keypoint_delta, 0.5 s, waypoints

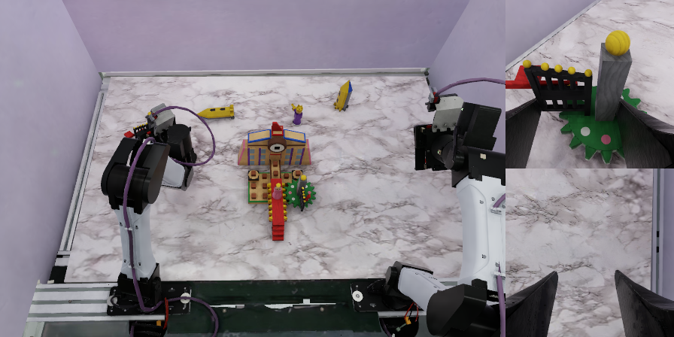R 422 720 451, 11 70 70, 98 -17 2, 56. L -312 884 621, -73 9 68, 68 19 71, 71. Camera 944, 0 87 50, 100 0 0

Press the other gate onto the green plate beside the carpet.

R500500500495500500504499500 L508491514474461475529494531
